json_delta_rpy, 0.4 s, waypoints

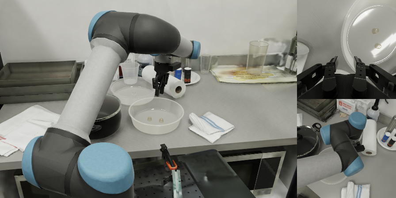R 775 -185 94, -10 8 -99, -83 55 12, 38. Camera -483 -68 734, 88 -4 -47, -5 -100 0

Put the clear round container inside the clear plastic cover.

{"arm": {"position": {"x": 14.2, "y": 155.1, "z": 7.4}, "rotation": {"roll": -12.0, "pitch": -16.6, "yaw": 23.1}}}
